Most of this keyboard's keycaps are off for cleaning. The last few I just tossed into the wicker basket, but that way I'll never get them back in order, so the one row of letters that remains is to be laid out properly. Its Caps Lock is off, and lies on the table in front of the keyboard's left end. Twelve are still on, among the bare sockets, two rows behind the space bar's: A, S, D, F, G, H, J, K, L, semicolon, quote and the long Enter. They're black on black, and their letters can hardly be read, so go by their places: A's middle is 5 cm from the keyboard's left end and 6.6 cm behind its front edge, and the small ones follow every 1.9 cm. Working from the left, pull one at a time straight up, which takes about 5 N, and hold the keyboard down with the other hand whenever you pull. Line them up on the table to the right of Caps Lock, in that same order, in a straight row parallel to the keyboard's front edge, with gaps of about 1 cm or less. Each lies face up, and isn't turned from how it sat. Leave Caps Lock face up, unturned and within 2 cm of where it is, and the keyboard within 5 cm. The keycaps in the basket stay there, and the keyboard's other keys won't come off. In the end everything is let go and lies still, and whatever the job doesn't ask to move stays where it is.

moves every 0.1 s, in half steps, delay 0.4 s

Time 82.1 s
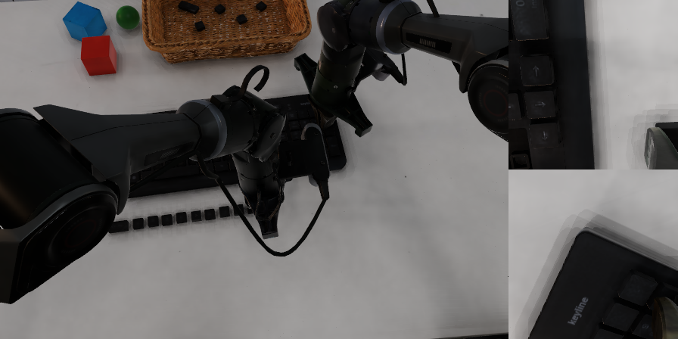C564 R530665351501600497556497417003 L506665316511599500515498401013

R500558504 L497516494
R500558504 L496516496
R500558504 L496516496
R500558504 L498514496
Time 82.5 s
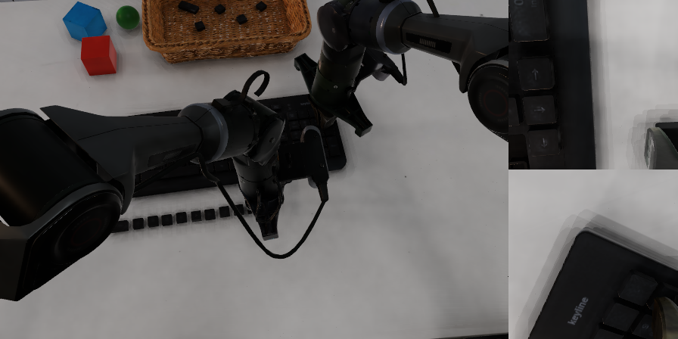C564 R530665351501600497556497417003 L506666316511599500515499401013

R500558504 L498508496
R500558504 L500504498
R500558504
R500558504
R500558504
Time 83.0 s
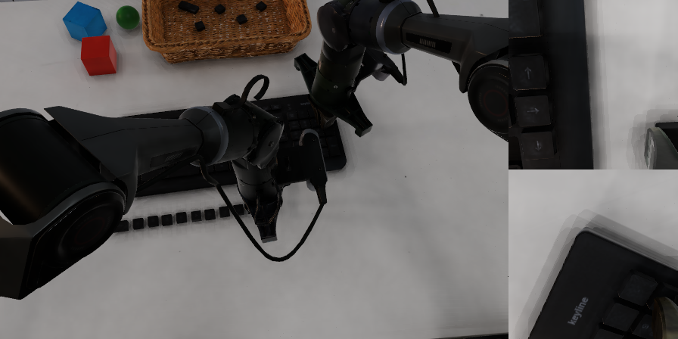C564 R530665351501600497556497417003 L505668316511599500516499401013

R500558504 L500486502500502500518
R500558504 L497472506500502500518
R500558504 L482454532500502500514
R500558504 L469438559
R500558504 L447440595500500496500
R500558504 L431450617501500494500
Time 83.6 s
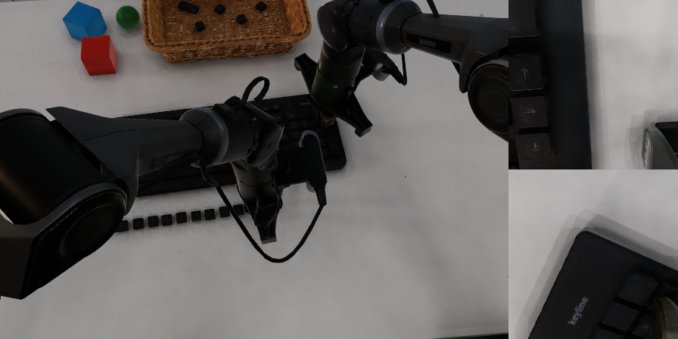C564 R530665351501600497556497417003 L505668316511599500515499401023

R500558504 L431474615501500494500
R500558504 L437496600499500494500
R500558504 L459516558
R500558504 L481524524
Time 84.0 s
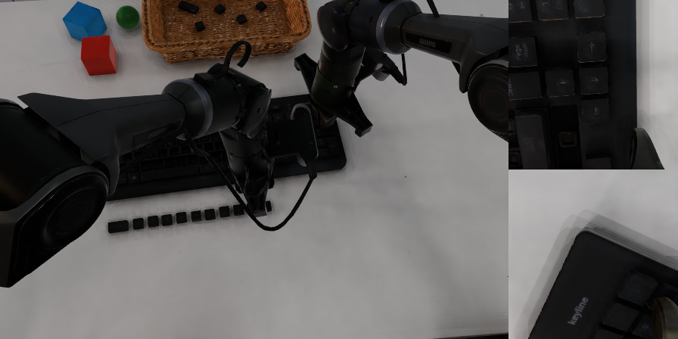C564 R530665351501600497556497417003 L501661326512599501514500401030

R500558504 L498520504
R500558504 L504514500
R500558504 L506504503
R500558504 L506498505
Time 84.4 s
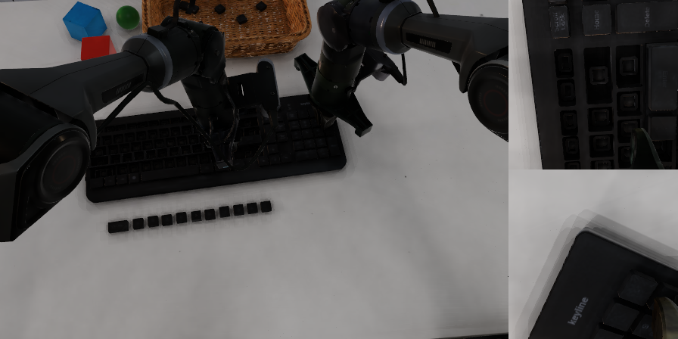C564 R530665351501600497556497417003 L490662341514599503515501401030

R500558504 L505494507
R500558504 L505492507
R500558504 L505492507
R500558504 L504494504
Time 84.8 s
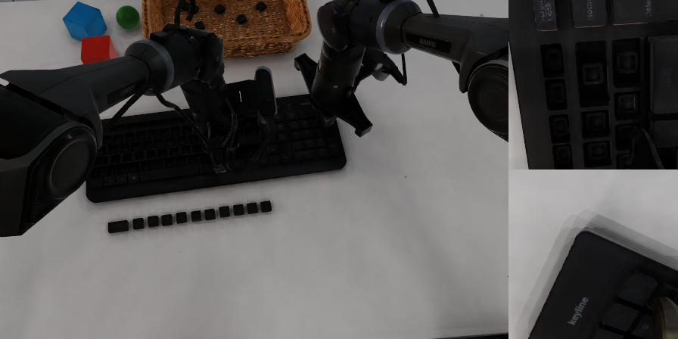C564 R530665351501600497556497417003 L490665341513599500514498401030

R500558504 L502496504
R500558504
R500558504
R500558504
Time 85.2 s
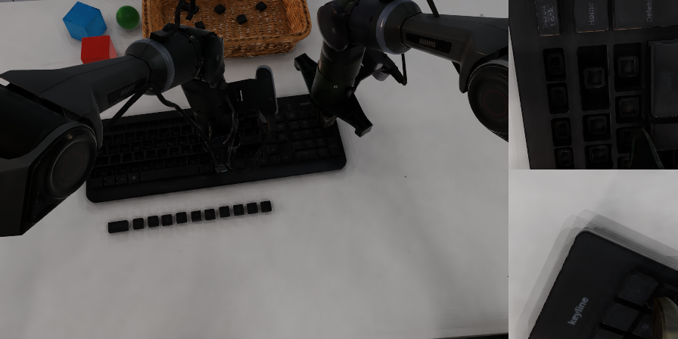C564 R530665351501600497556497417003 L490665341514599500514498401030

R500558504
R500558504 L498500500498500500469
R500558504 L498500498498500500469
R500558504 L498500498500500500484
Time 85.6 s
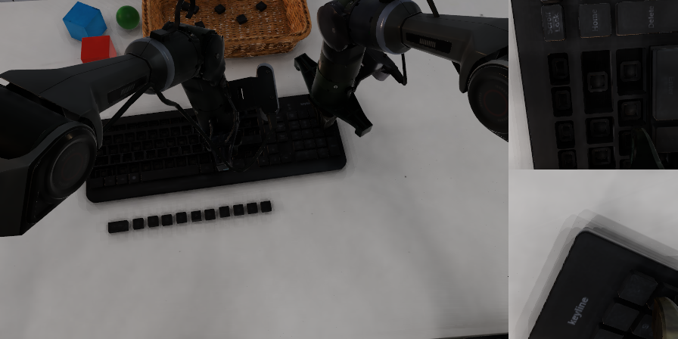C564 R530665351501600497556497417003 L491664341515599501514499401030

R500558504 L500502498500500500487
R500558504 L498500498500500500487
R500558504 L498502496498500502487
R500558504 L498480498
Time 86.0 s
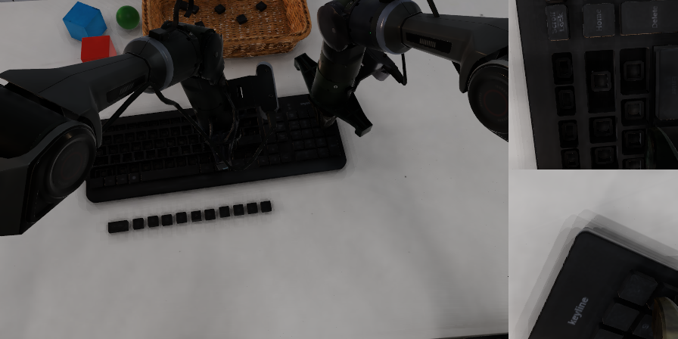C564 R530665351501600497556497417003 L491664342515599501515499401013

R500558504 L498456498
R500558504 L498460498
R500558504 L498464498
R500558504 L498474502
R500558504 L500486504
R500558504 L500490504
R500558504 L500490504
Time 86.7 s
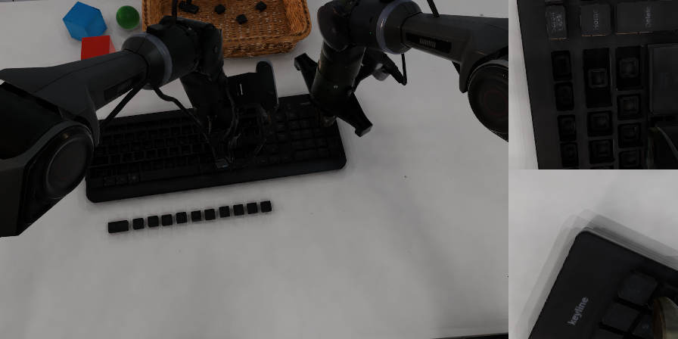C564 R530665351501600497556497417003 L491661341515599500514498401013

R500558504 L500492504
R500558504 L500494502
R500558504 L500496502
R500558504
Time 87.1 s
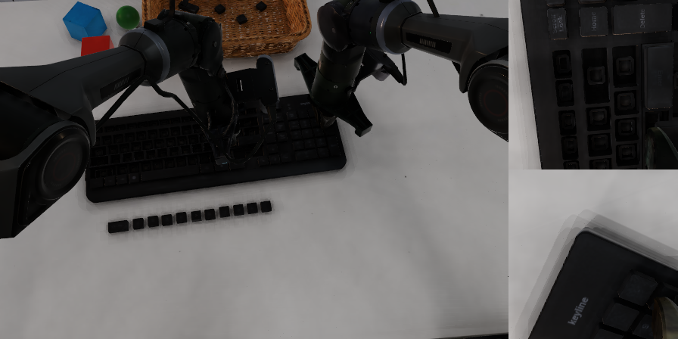C564 R530665351501600497556497417003 L491660341515599500514497401013

R500558504
R500558502
R500558504 L532500469
R500558504 L563500441
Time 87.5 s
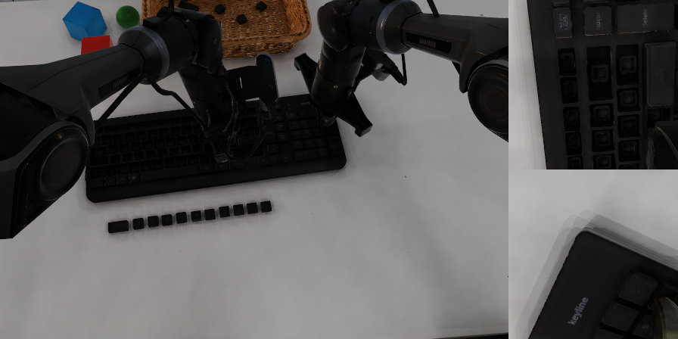C564 R530665351501600497556497417003 L491659342515599500515498401013

R500558504 L591512407
R500558504 L605524389
R500558504 L588538395
R500558504 L569548405
R500558504 L539546442
R500558504 L517542472
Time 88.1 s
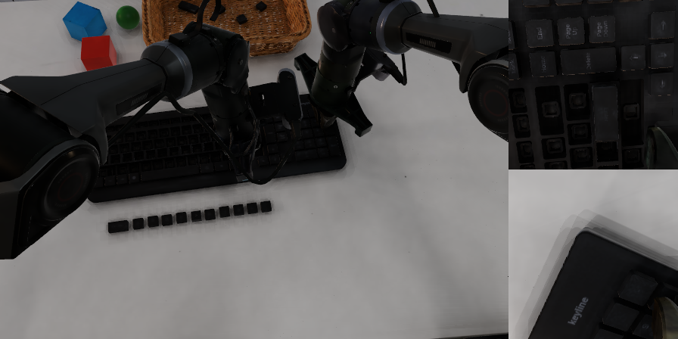C564 R530665351501600497556497417003 L500659332514599499514497401013

R500558504 L505532494
R500558504 L498532500
R500558502 L494526499
R500558504 L494522497
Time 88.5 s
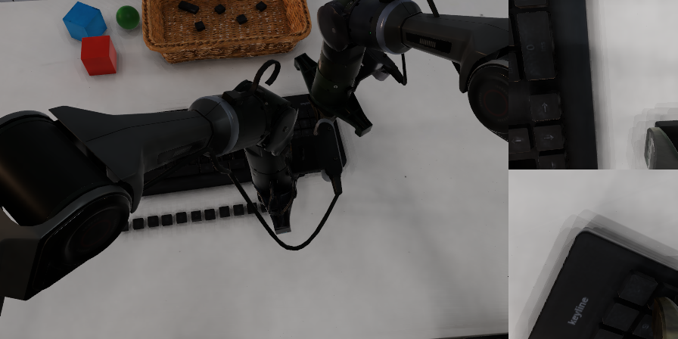C564 R530665351501600497556497417003 L511664317514599499514497401013

R500558504 L494518497
R500558502 L494516497
R500558504 L494516497
R500558504 L494516497
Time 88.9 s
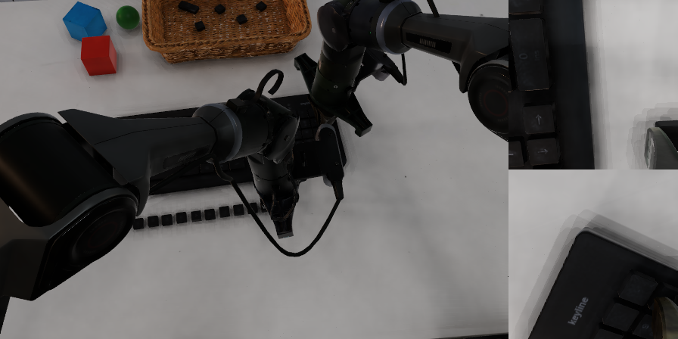C564 R530665351501600497556497417003 L512666317514599501514499401013

R500558504 L496514500
R500558504 L498508500
R500558504
R500558504
R500558502
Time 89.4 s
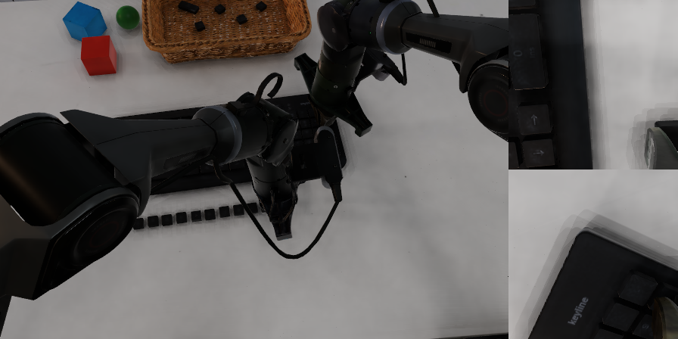C564 R530665351501600497556497417003 L511668317514599500514498401013

R500558504 L498486504500500498518
R500558504 L497472506500500498518
R500558504 L485454531500500498514
R500558504 L474438555
R500558504 L458442590500500496500
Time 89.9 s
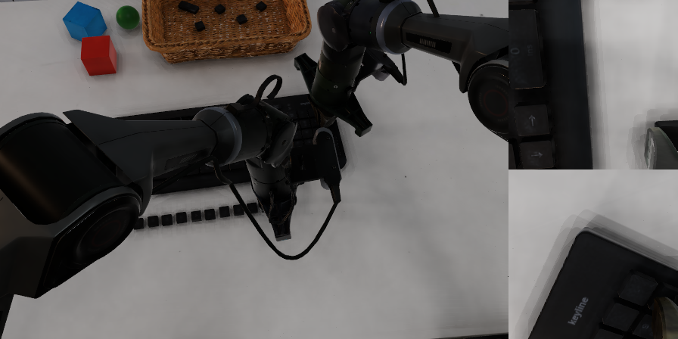C564 R530665351501600497556497417003 L511668317514599500514498401015

R500558504 L447450613501500494500
R500558504 L448472611501502492500
R500558504 L451496597499502494500
R500558504 L470516557
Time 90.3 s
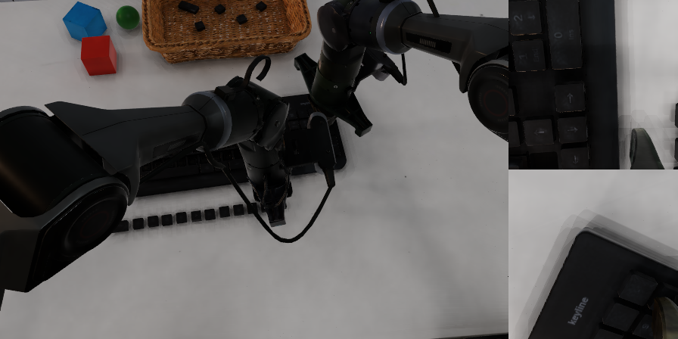C564 R530665351501600497556497417003 L508664323515599501515499401030

R500558502 L487524523
R500558504 L502520500
R500558504 L508514497
R500558504 L508504499
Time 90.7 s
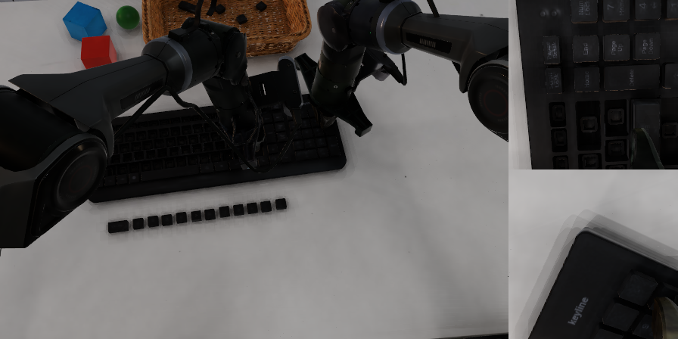C564 R530665351501600497556497417003 L499660342518598504517501401030

R500558504 L508498499
R500558504 L508494501
R500558504 L508492501
R500558504 L508494501
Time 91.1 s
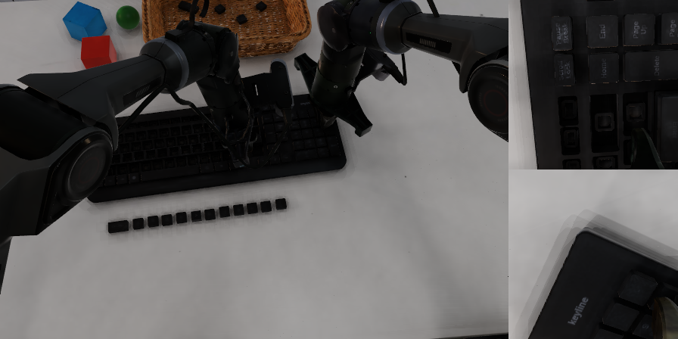C564 R530665351501600497556497417003 L497664343518598501516498401030

R500558504 L508494501
R500558504 L508494501
R500558504 L506494503
R500558502 L506494501
R500558504 L504496500
R500558504
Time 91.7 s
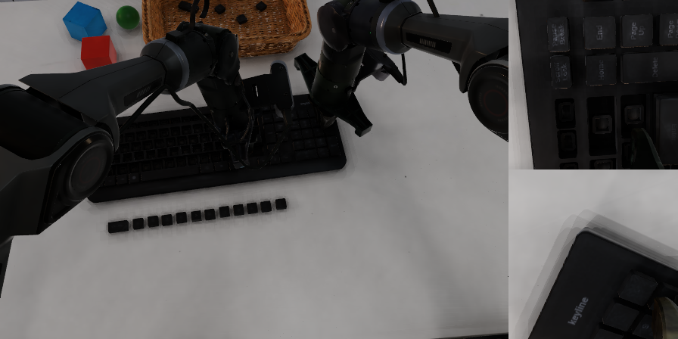C564 R530665351501600497556497417003 L497665343518598501516498401030

R500558502
R500558504
R500558504
R500558502 L500502498500500500469
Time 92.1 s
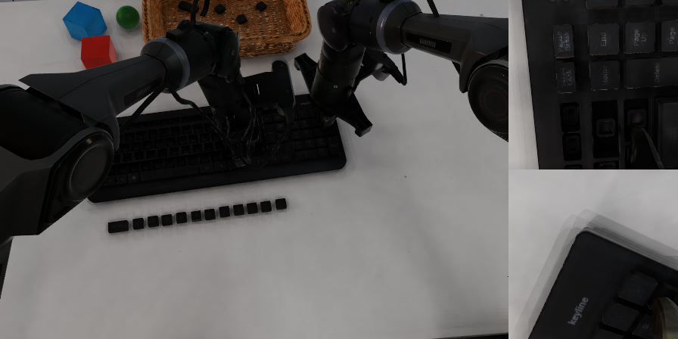C564 R530665351501600497556497417003 L498664343519598502516499401030

R500558504 L500502500500500500469
R500558504 L500500500500500500484
R500558502 L498500500500500500487
R500558502 L498500500500500500487
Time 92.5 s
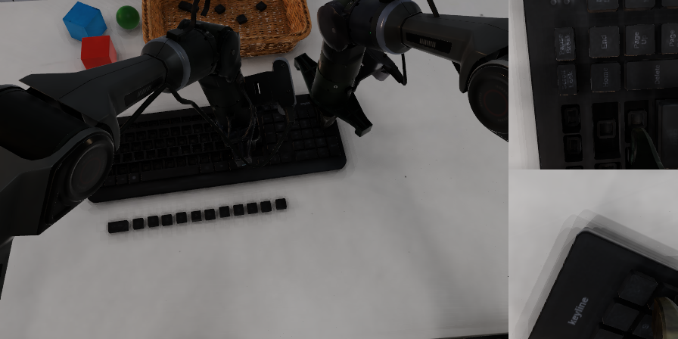C564 R530665351501600497556497417003 L498664343519598502515499401023

R500558502 L498502500500500500487
R500558502 L498478500
R500558502 L498456500
R500558502 L498460500
R500558502 L500462502
R500558502 L500470502
R500558502 L498486502
R500558502 L498492500
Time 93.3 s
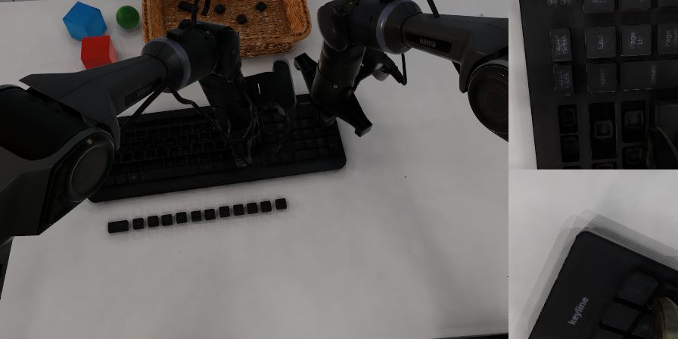C564 R530665352501600497556497417003 L498663343519598501515498401013

R500558502 L498492500
R500558502 L498494500
R500558502 L498496502
R500558502 L498496502
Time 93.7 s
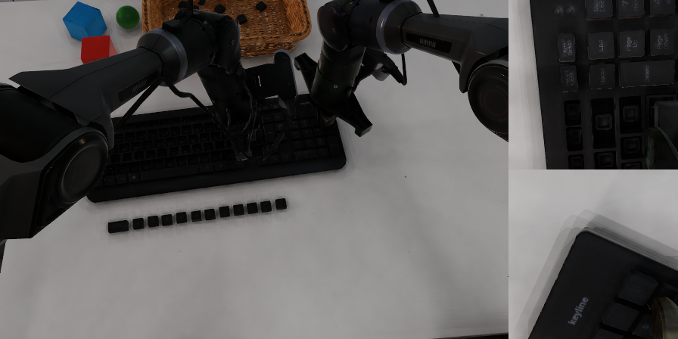C564 R530665352501600497556497417003 L499660343520598502515499401013

R500558502
R500558502
R500558502
R500524502 L533500471
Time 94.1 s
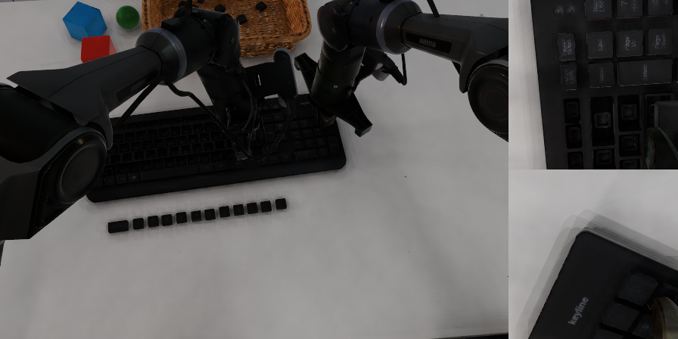C564 R530665352501600497556497417003 L498659343520598502515499401013

R500490502 L565500441
R500466502 L593512404
R500444502 L607524385
R523444488 L590538391
R549456473 L571546403
R569476459 L539546442
R575488458 L517542474
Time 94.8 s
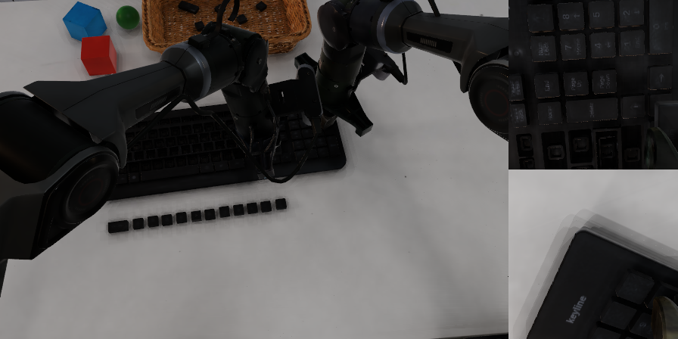C564 R531664351502600497556496417003 L508658333518598501514498401013

R573488462 L503532494
R570486463506500503500 L496532500
R545490479506500503500 L494526499
R521496496 L496522502
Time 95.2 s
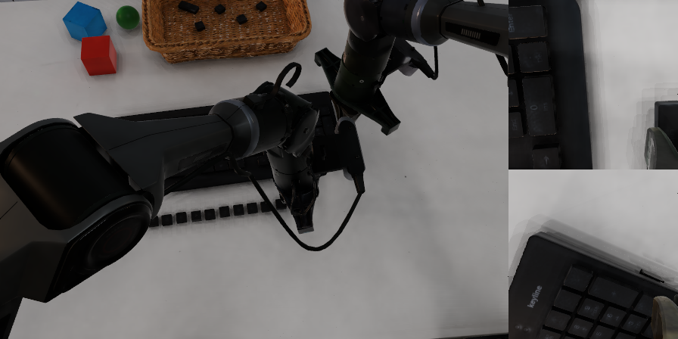C564 R539656345502600495555495417003 L520664317518598501514498401013

R501500506 L496518502
R497500510 L496516502
R495500508 L496516502
R495500508 L496514502
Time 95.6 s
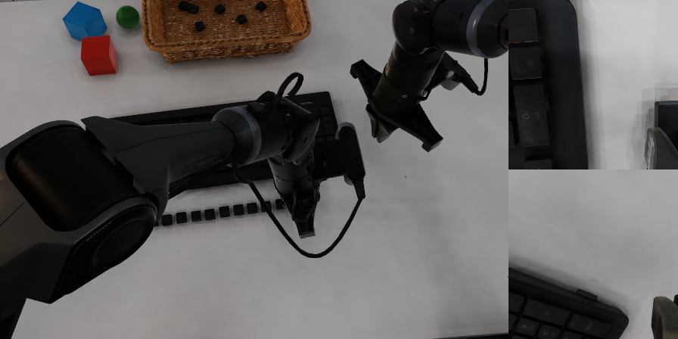C564 R550654339502600495555495416003 L520666317519598502514499401013

R495500506 L496512502
R498500504 L496510500
L498506500
hold
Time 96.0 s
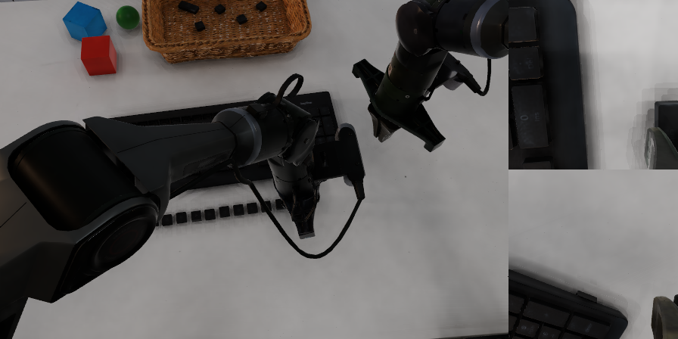C564 R550653339501600496555496417003 L520667317519598502514499401013

hold
hold
R500500500500500500538 L500484498498500502528
R500500500500500500538 L500472498498500502528
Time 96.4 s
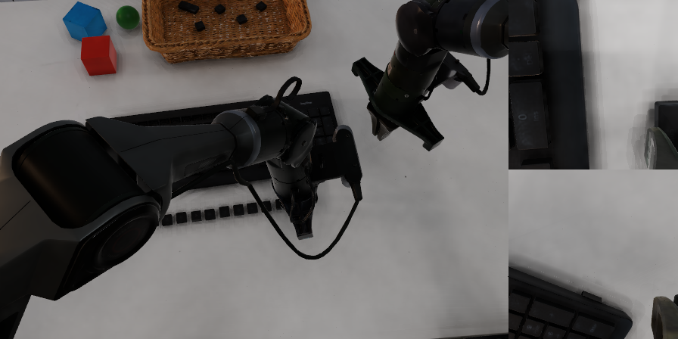C564 R550653340501600497555497416003 L519668318519598502515499401013

R500500500500500500524 L468464502496496504521
R500500500500500500505 L437458509493492505500
L396448513491486507500
L368444512487482507500
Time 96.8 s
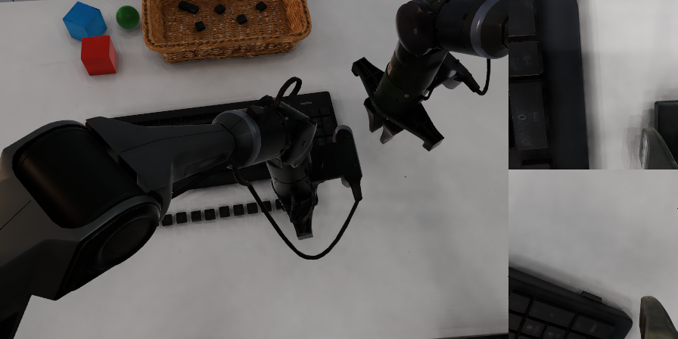C564 R550653340501600497555497416026 L519668318519598502515499401028

L357436502487482505500
L358428494490480503500
L363424481492480499500
L368420473494480497500
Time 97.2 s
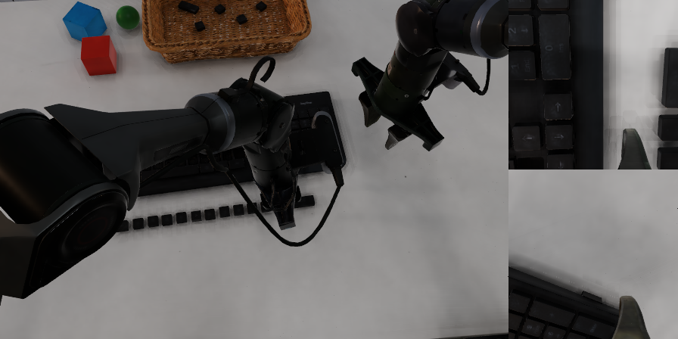C564 R550653340501600497555497416040 L509662319516599500521497402040

L371418464498480496500
L374418456503478494500
L379420445509478493500
L382422437515476492500
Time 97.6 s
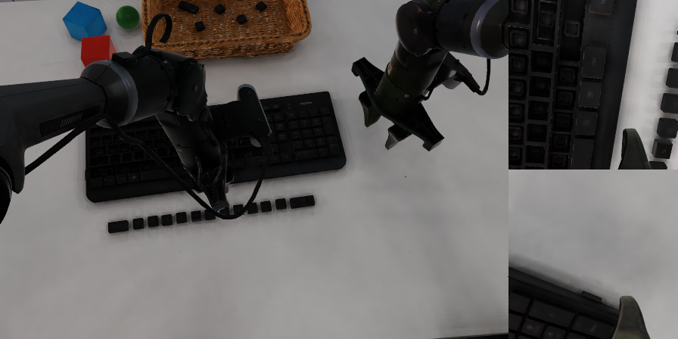C564 R550653340501600497555497416040 L484651320515599498534493406040

L387426425521474492500
L392430418529472493500
L406442417535472496500
L418454421540474498500
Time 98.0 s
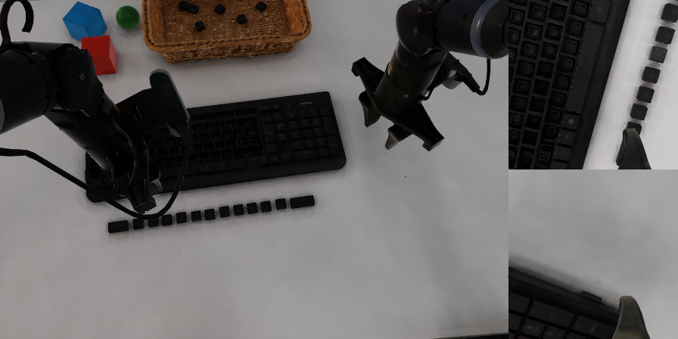C564 R550653340501600497555497416040 L463638313518598504546495411040

L442470441536480500500
L462482460528484501500
L482490482516492500500
L492492495508496499500
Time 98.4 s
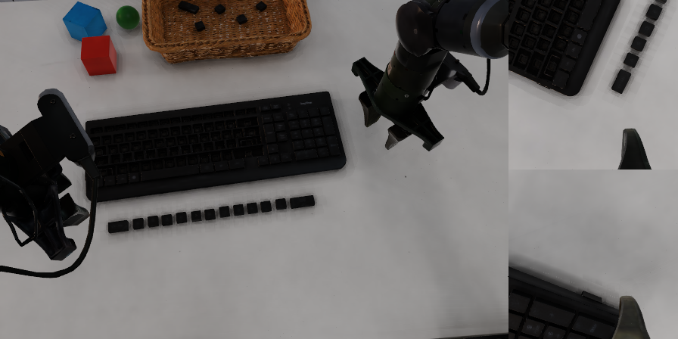C564 R550653340501600497555497416040 L445627299519595523560507420040

L500494500
L502494502
L502496502
L502496502
